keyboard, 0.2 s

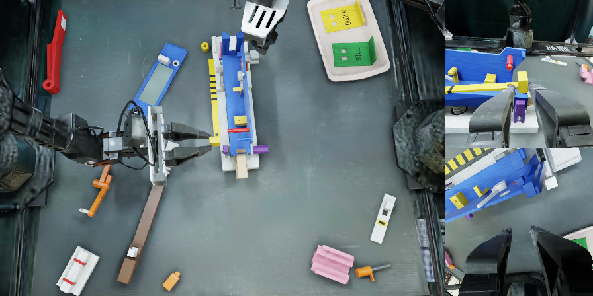R 75 705 379, -4 98 -21, 37 21 91, 18. L -35 757 200, 100 -1 8, 8 -10 -99, 11. Camera 874, -1 97 24, 100 1 0

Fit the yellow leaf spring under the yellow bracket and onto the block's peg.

R> d1 f8 w13 k2 q4 j6 L> d10 x11
